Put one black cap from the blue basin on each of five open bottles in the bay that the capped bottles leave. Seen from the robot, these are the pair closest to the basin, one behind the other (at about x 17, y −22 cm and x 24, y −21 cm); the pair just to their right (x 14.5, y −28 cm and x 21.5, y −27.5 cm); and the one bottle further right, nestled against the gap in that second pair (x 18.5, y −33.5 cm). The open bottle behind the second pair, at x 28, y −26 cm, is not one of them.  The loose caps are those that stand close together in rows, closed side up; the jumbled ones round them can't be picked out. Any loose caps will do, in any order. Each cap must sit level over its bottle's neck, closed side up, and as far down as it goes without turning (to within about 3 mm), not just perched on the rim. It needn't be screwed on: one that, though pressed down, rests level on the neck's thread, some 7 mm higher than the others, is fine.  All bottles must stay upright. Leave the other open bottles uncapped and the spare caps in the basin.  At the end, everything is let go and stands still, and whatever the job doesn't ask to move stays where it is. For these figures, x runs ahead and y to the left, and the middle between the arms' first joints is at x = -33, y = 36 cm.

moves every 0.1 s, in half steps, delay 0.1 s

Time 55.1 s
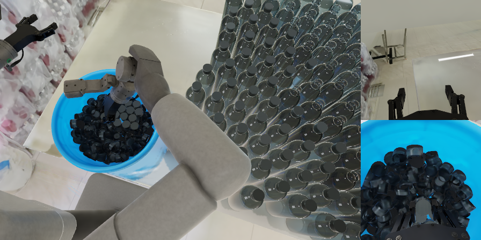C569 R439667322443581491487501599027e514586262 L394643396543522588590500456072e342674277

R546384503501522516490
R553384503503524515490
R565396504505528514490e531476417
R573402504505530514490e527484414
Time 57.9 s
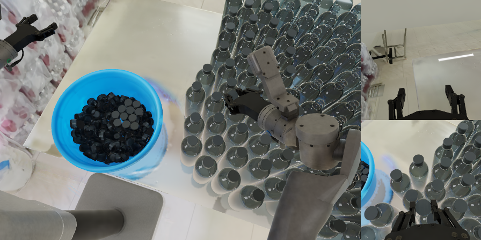C569 R537634322470565570592500539027e527600202 L394643396543522588590500456072e342674277

R576494502504526502490
R575494500504526502490
R577498499503528501490
R577500499502526499490
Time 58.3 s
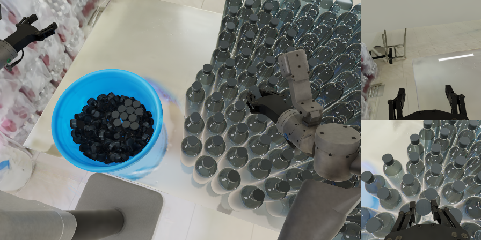C569 R551634322482564575597500523027e527601202 L394643396543522588590500456072e342674277

R577500499503526501490
R575500500503526501490
R568502500502524499490
R558502500500520500490
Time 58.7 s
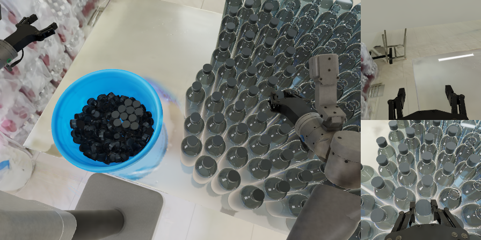C569 R567634322498562578600500503027e527600202 L394643396543522588590500456072e342674277

R546502500500516500490
R527500501500510500490
R522500500500508500490
R524498500502508499490
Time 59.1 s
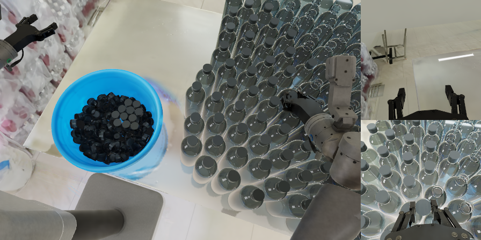C569 R574634322504562578600500495027e527599203 L394643396543522588590500456072e342674277

R524498500502508499490
R520498501500506500490
R517498503500506500490
R516500502
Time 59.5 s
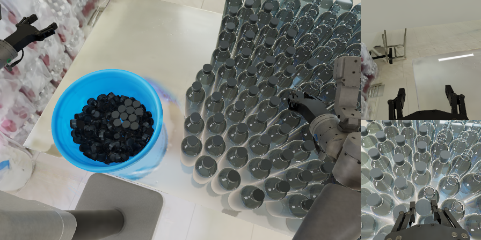C569 R578634322508562578599500490027e527599204 L394643396543522588590500456072e342674277

R514500500500506500490
R516498502500506500490
R511498502
R507498503
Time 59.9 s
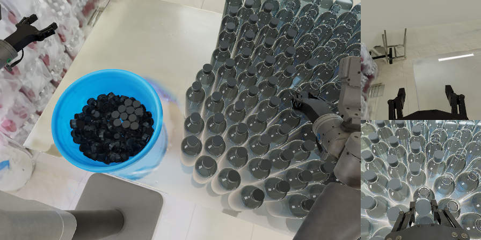C569 R581635321510562578599500487027e527598205 L394643396543522588590500456072e342674277

hold
hold
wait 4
R501502504
R504504509
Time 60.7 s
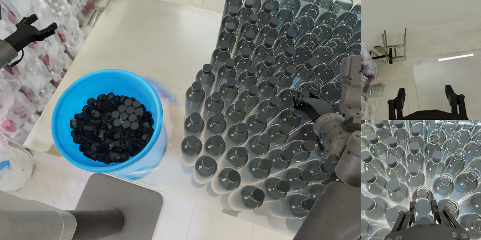C569 R581634322510562578599500487027e527598206 L394643396543522588590500456072e342674277

R504506509
R504508509500502500490
R504508509
R503508508
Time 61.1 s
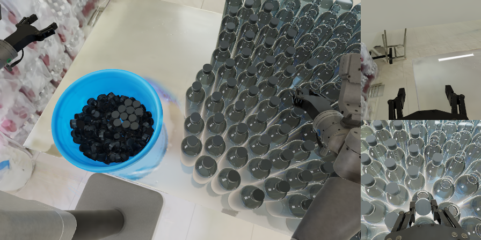C569 R581635324511561578599500486027e528597207 L394643396543522588590500456072e342674277

R504508509
R504508509
R504508509
R503508508
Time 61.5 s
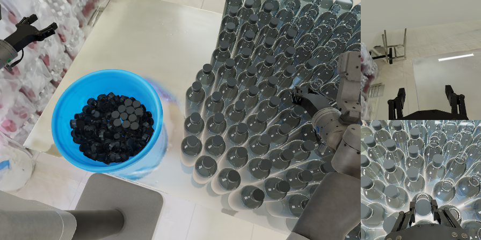C569 R582637326511561578599500486027e528596209 L394643396543522588590500456072e342674277

R503510508
R503512508
R502508506
R502508506
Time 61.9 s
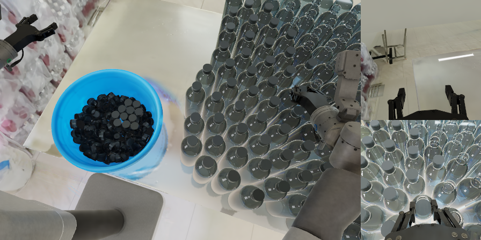C569 R582638328511561578599500486027e528595211 L394643396543522588590500456072e342674277

R503508508
R503508508
R503506508
R501504509
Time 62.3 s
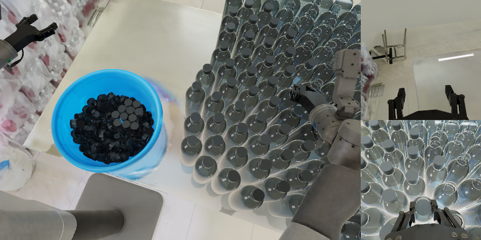C569 R582639330511561578599500486027e528594213 L394643396543522588590500456072e342674277

R501504509
R503502508497502499490
R503502505493502500490
R501502504488500501490
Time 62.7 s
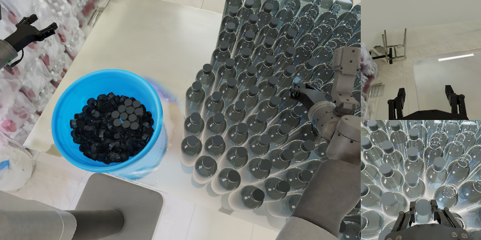C569 R583640331511563577599500485027e528593216 L394643396543522588590500456072e342674277

R499502503487498502490
R499500503487500502490
R501500502487500502490
R501498502487500502490
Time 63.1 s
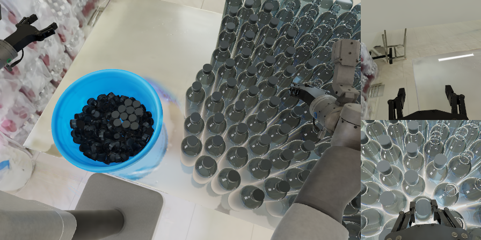C569 R583641331510571570599500486027e528590221 L394643396543522588590500456072e342674277

R502498503484500501490
R502500503484500501490
R502500503487500502490
R502504499487500502490e497496531
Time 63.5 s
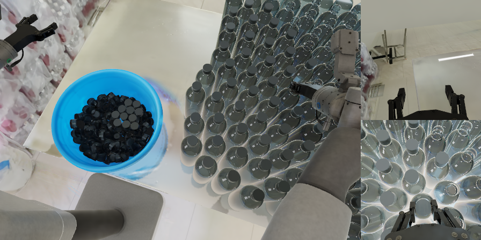C569 R583640332508578562599500486027e527587228 L394643396543522588590500456072e342674277

R502504499484500501490
R499502503487500502490
R501502502487502502490
R502506499487502502490
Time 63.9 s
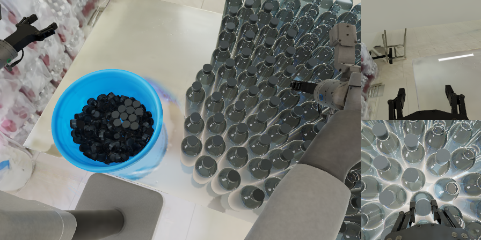C569 R583641332508583555599500486027e526585234 L394643396543522588590500456072e342674277

R500506500488500501490
R502508499493500500490
R502510499
R501510497
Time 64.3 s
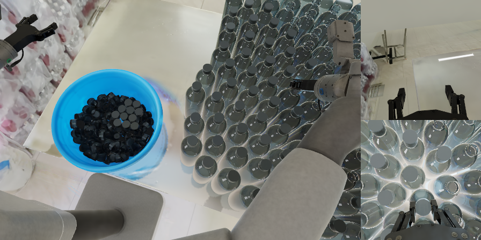C569 R583642332507586550599500486027e525584239 L394643396543522588590500456072e342674277

R501508497
R499508498
R499508498
R499506498
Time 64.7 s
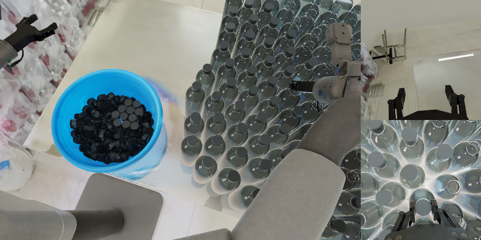C569 R583644331508586550599500486027e525585239 L394643396543522588590500456072e342674277

R499504498
R499504498
R501504497
R499504498
R499504498
R499504498
R499504498
R500500500500500500514
R501498502501500502510
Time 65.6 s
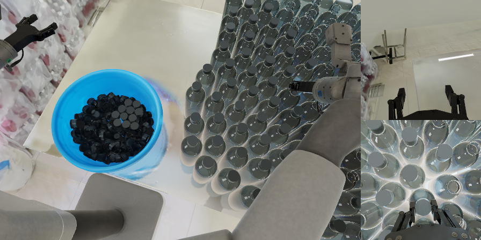C569 R583644331507586550599500486028e525585239 L394643396543522588590500456072e342674277

R501498502501500502507
R501496502
R499484503504500499500
R499474503508500497500
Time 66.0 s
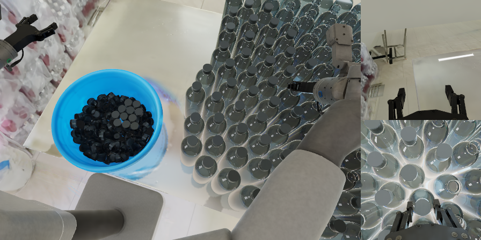C569 R583643331507586550599500486036e525585237 L394643396543522588590500456072e342674277

R492444503518498498500
R481422503525494498500
R457432505526486499500
R436456505523478499500
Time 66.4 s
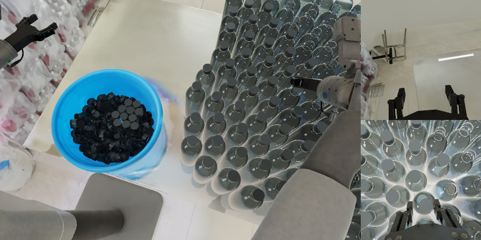C569 R579633332506578562600500490036e527585228 L394643396543522588590500456072e342674277

R427480503518476498500
R427488503514476500500
R425494503511474502500
R425494503510474501500
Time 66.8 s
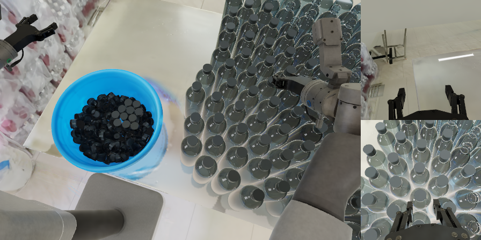C569 R566631332496572569600500506036e528588218 L394643396543522588590500456072e342674277

R425494503510476501500
R425494503506476501500
R426496501501476502500
R426496501500476500500
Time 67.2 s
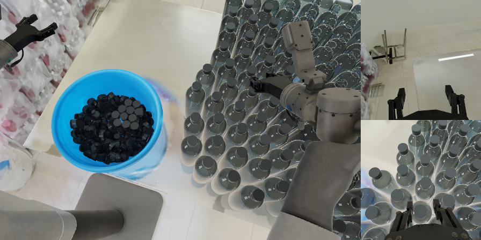C569 R549631333482569570597500525036e528591214 L394643396543522588590500456072e342674277

R426496501499476498500
R426496501499474498500
R426498501499474498500
R426500501496476498500
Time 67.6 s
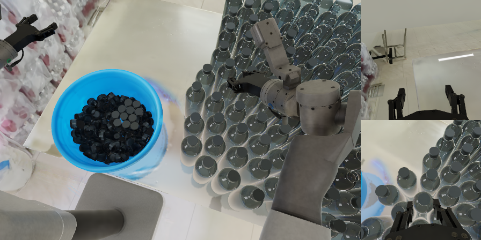C569 R534631333470570565591500542036e528590215 L394643396543522588590500456072e342674277

R425498503496474498500
R425496503498474497500
R428500500498476497500
R425500500496474498500
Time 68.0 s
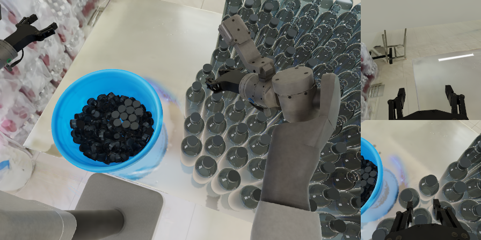C569 R519631333461572557582499557036e528588218 L394643396543522588590500456072e342674277

R426500501496474498500
R426502501498476497500
R423500501498476497500
R423498501496474498500
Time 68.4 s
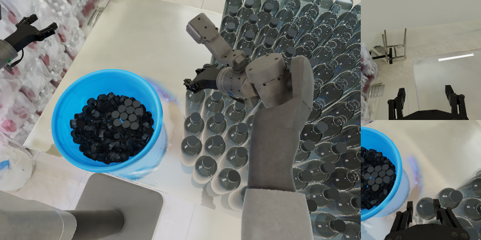C569 R506631333454574549573499569036e527585221 L394643396543522588590500456072e342674277

R423498501498474497500
R426500501499474498500
R425502500499474498500
R428506500498476497500
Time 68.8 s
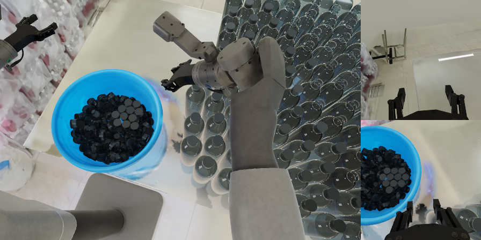C569 R489631333447576538557499582036e526581228 L394643396543522588590500456072e342674277

R425510500497476495500
R425512500497476495500
R427520499498476497500
R430528496498478497500
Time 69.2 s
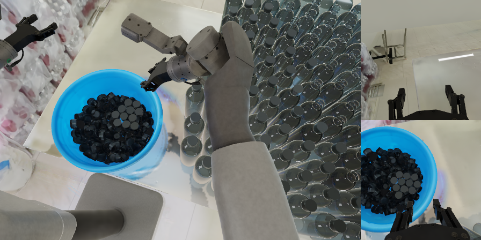C569 R477634333444578529545499589036e524578235 L394643396543522588590500456072e342674277

R435532496497480495500
R439540495498482494500
R443548498498486494500
R446552495497486495500
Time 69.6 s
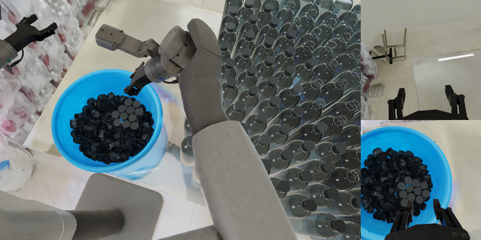C569 R463642332444580520532499595036e521578243 L394643396543522588590500456072e342674277

R452556494497488495500
R459562494498492494500
R464564493498492494500
R467566491498494494500
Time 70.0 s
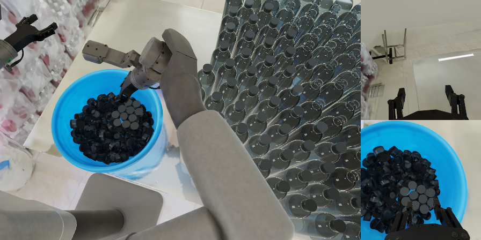C569 R455652332446582516526499596036e520579249 L394643396543522588590500456072e342674277

R471570493498496494500
R474568491497496495500
R483544492
R487536495498498497500
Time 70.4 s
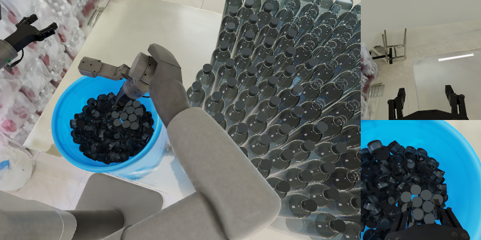C569 R449666330448585513523499597036e518582255 L394643396543522588590500456072e342674277

R487536499
R487536495498498497500
R489530495
R491524497499498498500
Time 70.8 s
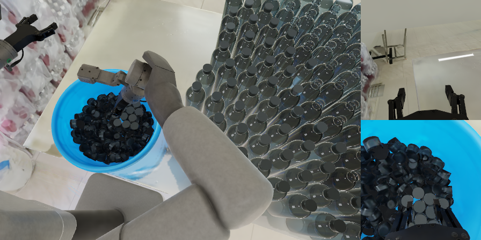C569 R447672330450586512523499597036e517583257 L394643396543522588590500456072e342674277

R493520497
R494516499499498498500
R497514499
R497514502
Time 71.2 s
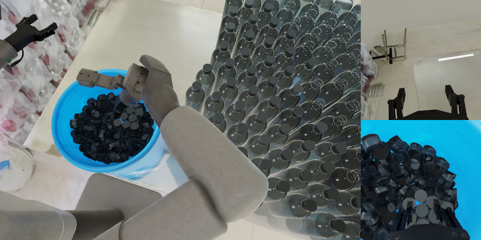C569 R446675329450586511522500598036e516584259 L394643396543522588590500456072e342674277

R497514502501500497500
R497512499
R499506498
hold
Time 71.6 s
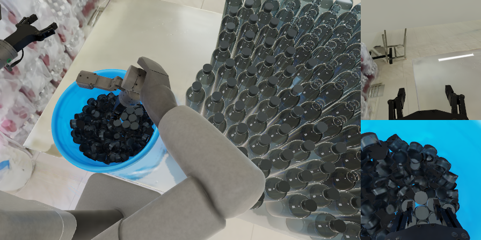C569 R445677329451586511521499598036e516585260 L394643396543522588590500456072e342674277

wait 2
R497506502
R492508503
R491510501
R489508502498498501500
